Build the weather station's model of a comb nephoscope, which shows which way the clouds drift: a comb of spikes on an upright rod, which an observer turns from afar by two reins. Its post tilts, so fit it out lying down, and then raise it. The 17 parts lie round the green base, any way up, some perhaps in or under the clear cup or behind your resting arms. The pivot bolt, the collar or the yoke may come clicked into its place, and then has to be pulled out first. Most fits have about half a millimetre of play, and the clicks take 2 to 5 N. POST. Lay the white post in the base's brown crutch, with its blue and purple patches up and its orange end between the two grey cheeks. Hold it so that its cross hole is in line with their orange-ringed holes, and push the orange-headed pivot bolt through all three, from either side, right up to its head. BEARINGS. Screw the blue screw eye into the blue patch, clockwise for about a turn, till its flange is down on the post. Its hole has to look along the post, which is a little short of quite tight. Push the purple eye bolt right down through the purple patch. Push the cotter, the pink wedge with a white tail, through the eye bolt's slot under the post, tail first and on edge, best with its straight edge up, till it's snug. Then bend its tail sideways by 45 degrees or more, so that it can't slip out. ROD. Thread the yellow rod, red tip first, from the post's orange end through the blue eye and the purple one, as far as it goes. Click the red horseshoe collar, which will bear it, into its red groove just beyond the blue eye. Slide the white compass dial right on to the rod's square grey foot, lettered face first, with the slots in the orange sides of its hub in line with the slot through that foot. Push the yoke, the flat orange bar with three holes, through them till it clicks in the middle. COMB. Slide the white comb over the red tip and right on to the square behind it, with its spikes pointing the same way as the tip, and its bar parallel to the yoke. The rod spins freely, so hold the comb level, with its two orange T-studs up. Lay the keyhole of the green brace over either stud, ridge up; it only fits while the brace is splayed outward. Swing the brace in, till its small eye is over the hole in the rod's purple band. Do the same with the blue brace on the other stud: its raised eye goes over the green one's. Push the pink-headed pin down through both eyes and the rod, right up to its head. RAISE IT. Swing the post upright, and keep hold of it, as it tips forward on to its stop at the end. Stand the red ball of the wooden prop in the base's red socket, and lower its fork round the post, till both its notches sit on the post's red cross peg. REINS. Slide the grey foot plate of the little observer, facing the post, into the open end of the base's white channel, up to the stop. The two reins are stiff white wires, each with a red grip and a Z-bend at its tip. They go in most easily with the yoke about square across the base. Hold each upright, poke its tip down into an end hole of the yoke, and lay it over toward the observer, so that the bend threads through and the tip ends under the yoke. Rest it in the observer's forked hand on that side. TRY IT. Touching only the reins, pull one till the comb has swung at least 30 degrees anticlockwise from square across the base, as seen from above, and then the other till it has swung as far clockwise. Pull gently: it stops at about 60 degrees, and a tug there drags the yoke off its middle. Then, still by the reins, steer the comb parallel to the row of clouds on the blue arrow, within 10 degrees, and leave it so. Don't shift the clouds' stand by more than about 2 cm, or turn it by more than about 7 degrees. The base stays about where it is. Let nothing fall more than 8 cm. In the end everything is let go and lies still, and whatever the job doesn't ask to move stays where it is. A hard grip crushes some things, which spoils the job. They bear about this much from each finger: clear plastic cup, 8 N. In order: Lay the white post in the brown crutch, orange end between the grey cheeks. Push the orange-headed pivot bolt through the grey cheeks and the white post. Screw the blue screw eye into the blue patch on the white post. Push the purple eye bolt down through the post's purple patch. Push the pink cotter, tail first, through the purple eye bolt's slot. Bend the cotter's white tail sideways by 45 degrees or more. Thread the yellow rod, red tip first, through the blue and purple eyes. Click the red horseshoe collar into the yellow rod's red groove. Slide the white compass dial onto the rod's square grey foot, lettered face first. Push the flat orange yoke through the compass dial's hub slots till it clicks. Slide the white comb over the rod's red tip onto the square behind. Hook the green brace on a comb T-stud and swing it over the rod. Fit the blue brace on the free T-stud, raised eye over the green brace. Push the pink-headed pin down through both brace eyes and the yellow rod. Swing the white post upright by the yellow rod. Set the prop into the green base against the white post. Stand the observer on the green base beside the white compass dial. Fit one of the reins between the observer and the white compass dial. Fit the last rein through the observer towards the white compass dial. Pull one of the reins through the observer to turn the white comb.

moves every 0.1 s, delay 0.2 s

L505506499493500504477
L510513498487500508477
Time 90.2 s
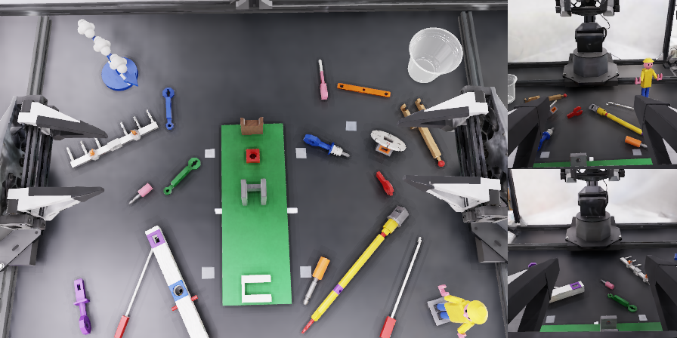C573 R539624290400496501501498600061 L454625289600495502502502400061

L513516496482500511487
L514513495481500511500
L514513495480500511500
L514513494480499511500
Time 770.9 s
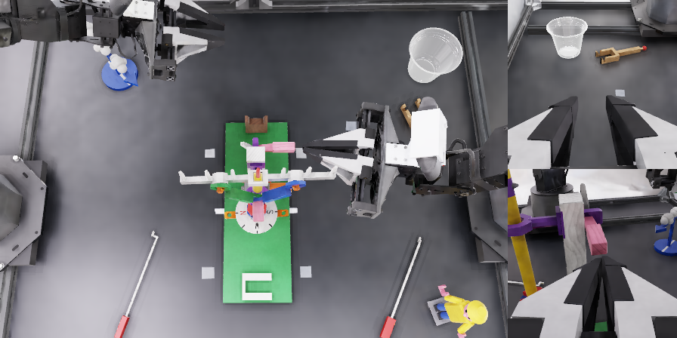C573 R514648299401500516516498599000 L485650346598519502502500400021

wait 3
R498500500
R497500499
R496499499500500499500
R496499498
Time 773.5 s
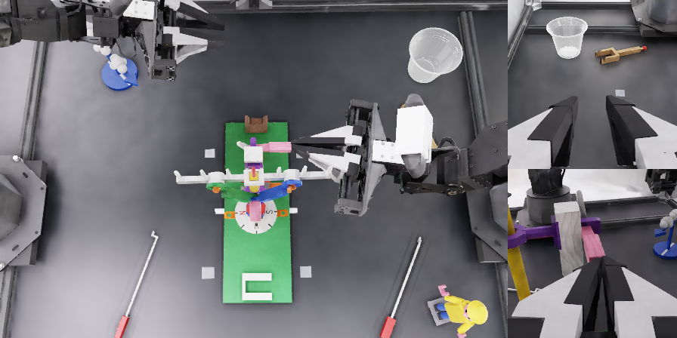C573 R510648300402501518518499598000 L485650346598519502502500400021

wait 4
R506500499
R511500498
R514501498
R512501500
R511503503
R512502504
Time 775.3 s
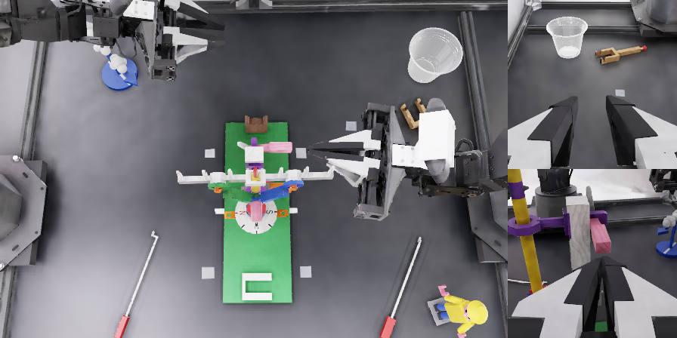C573 R516647298401500515515497599000 L485650346598519502502500400021

R506503506
R504503504
R502501503
R501501503
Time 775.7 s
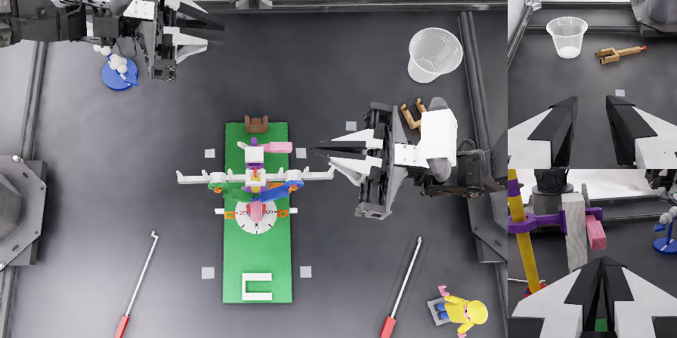C573 R517648299401501516516498599000 L485650346598519502502500400021

R501500502
hold
hold
hold
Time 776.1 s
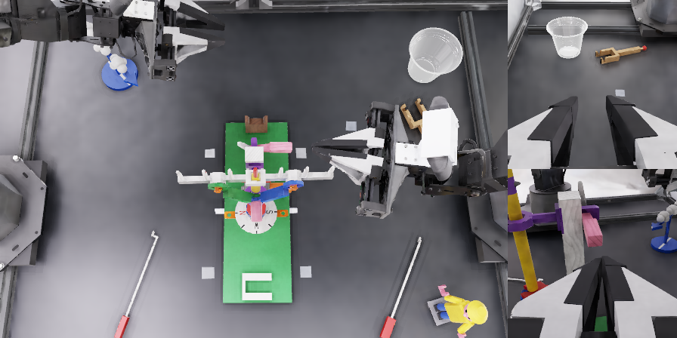C573 R517648299402501517517498598000 L485650346598519502502500400021

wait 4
R510505507497505494540
R519508514495510489540
R526512518493514486540
R528514517492514485520
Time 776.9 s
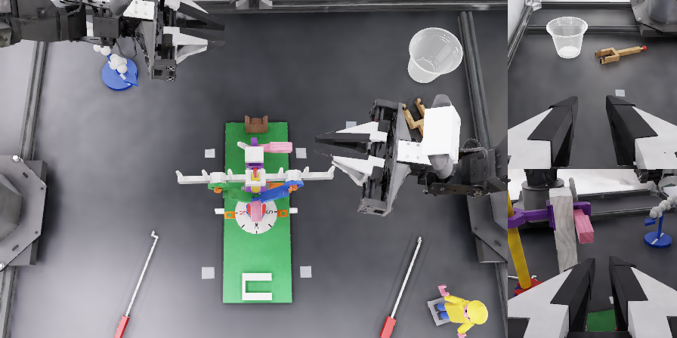C573 R519648302403505522522498598020 L485650346598519502502500400021

R527516515491513485507
R526516515490513486500
R524514513490512487500
R523514512490512488500
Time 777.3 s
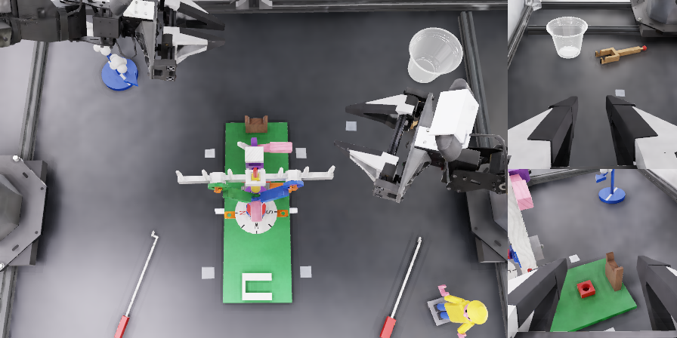C573 R529652309411523539539499592049 L485650346598519502502500400021

R522513511491512488500
R521511512491512488500
R521510514490513488500
R522509516490514488500
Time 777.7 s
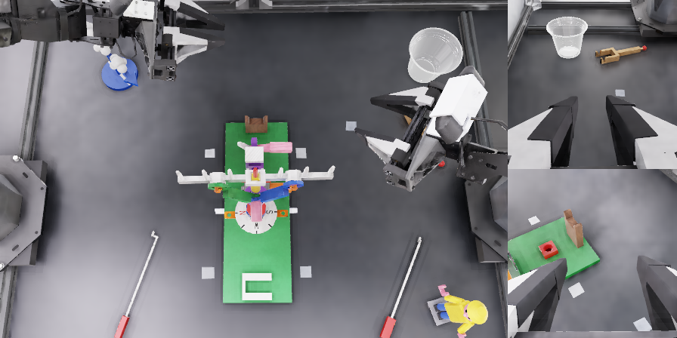C573 R539657315423541549553497585049 L485650346598519502502500400021

R524509519491516488500
R525509519491516488500
R525510519491516487500
R524510519491516487500
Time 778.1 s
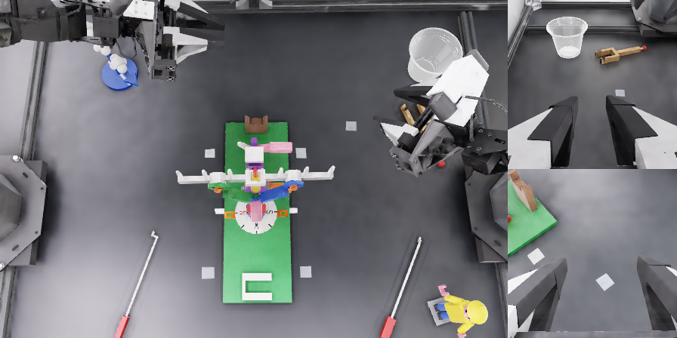C573 R549661321441557557566493575049 L485650346598519502502500400021

R524510518492515487500
R524510518492515486500
R524510518492515486500
R524510519492516486500
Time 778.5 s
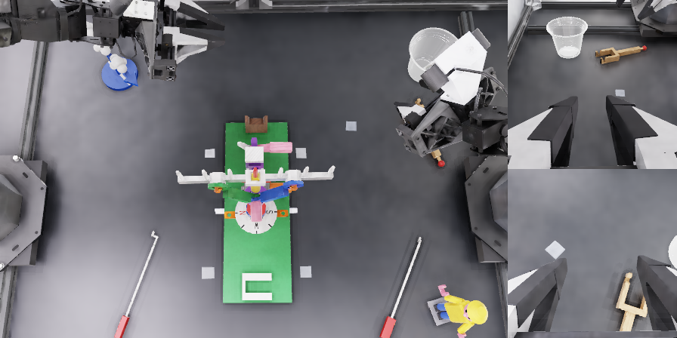C573 R560666328465572561577485562049 L485650346598519502502500400021

R524510520493516486500
R523509520493515487500
R523510519492515487500
R523511519492515487500
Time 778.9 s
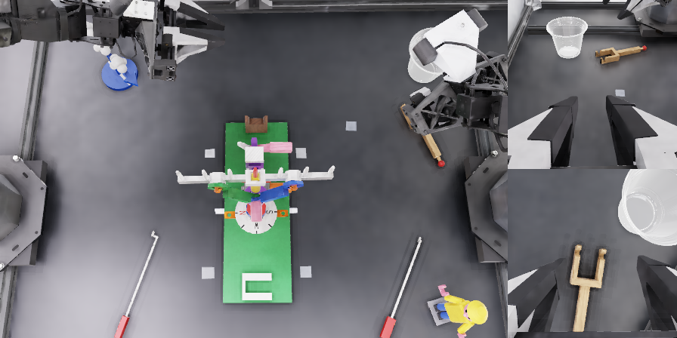C573 R571670334493581558584474547049 L485650346598519502502500400021

R518515513488513490500
R513519507485512494500
R502521497482509501500
R493522490481506506500
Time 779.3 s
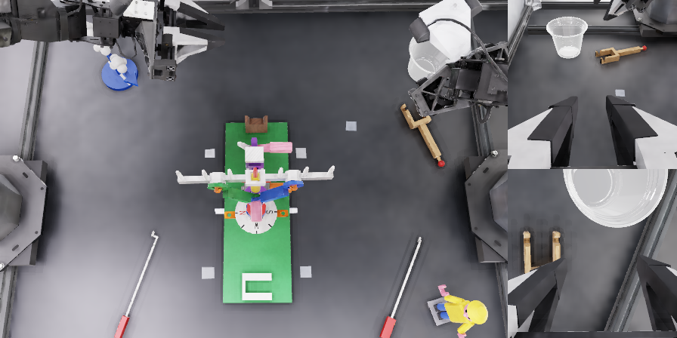C573 R580675338516588546586465537049 L485650346598519502502500400021

R486520488482504510500
R485517489485504510500
R486514491489503509500
R489508496494502506500
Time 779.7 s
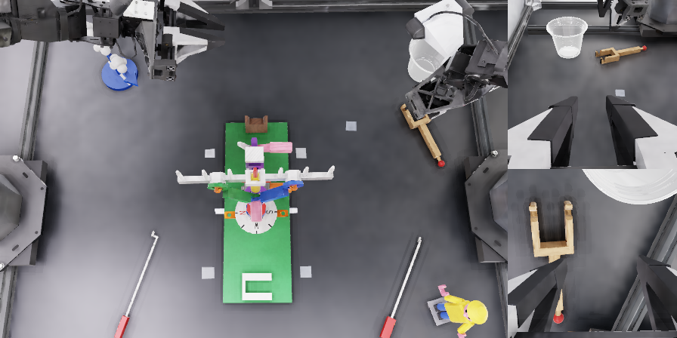C573 R580682333515596522590478538049 L485650346598519502502500400021

R490506498495502505500
R491506498495501505500
R491506498495501505500
R492506498495502505500
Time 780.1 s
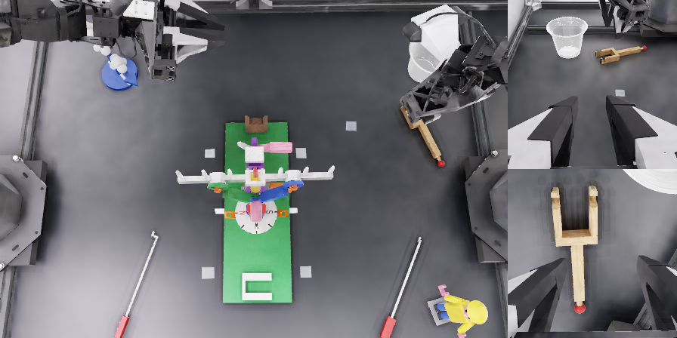C573 R578686330509599512592487537049 L485650346598519502502500400021

R493506498495502505500
R493506499495501504500
R494506499496501504500
R494504501498501503500
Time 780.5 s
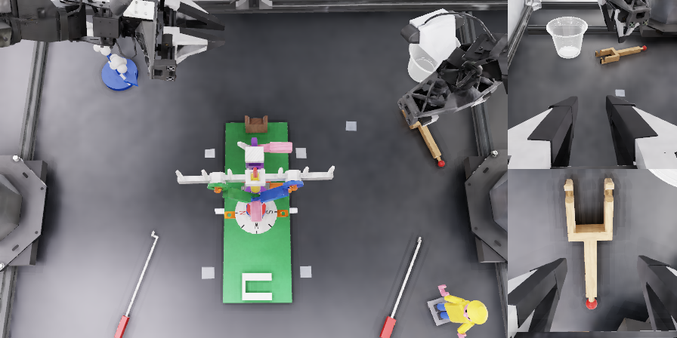C573 R576687328505600505593494537049 L485650346598519502502500400021

R496502502
R496501503
R497501503
R497501503
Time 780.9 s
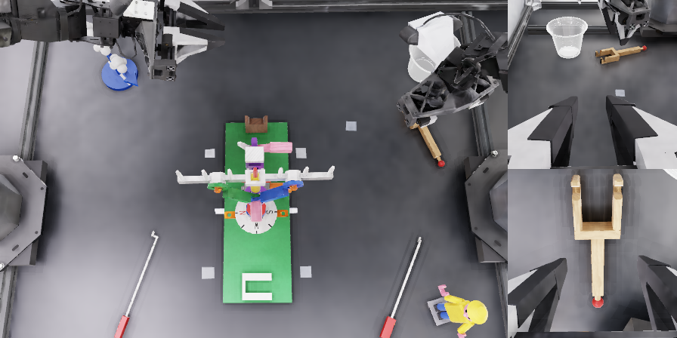C573 R576688327503600501593497537049 L485650346598519502502500400021

R497501503
R497500503
R498500502
hold
